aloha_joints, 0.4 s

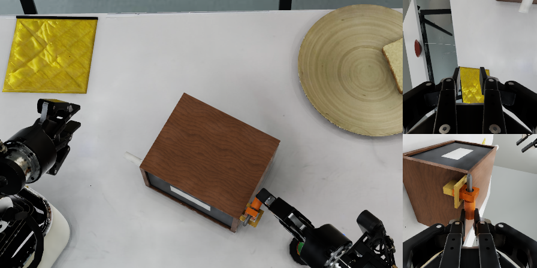R joints 37 -48 -8 107 -36 -28 24, 341 -115 149, 72 61 -34, 13 36 92, 15. L joints -88 45 42 -95 -35 5 -17, 481 214 200, 69 -33 -65, -65 12 -75, 31. Camera 101 5 1175, 33 -1 -94, -3 -100 0
[-1.542, 0.787, 0.724, -1.660, -0.615, 0.089, -0.297, 0.35, 0.649, -0.842, -0.137, 1.875, -0.620, -0.485, 0.426, 0.17]

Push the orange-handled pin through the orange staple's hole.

[-1.542, 0.787, 0.724, -1.660, -0.615, 0.089, -0.297, 0.36, 0.642, -0.839, -0.142, 1.888, -0.628, -0.501, 0.424, 0.00]
